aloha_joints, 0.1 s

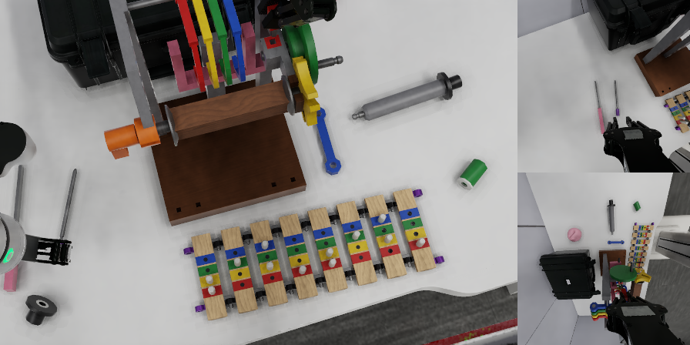R joints 72 97 -90 -45 67 93 119, 431 -36 298, 1 43 -90, -100 0 -1, 10. L joints -36 -86 136 74 124 56 163, 348 251 59, 17 -7 -98, -36 -93 0, 28. Camera 110 69 822, 32 -9 -94, -27 -96 0
[-0.628, -1.505, 2.381, 1.290, 2.160, 0.986, 2.842, 0.46, 1.259, 1.701, -1.568, -0.785, 1.168, 1.630, 2.074, 0.17]

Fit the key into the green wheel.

[-0.628, -1.505, 2.381, 1.290, 2.160, 0.986, 2.842, 0.47, 1.261, 1.706, -1.570, -0.766, 1.168, 1.622, 2.060, 0.00]
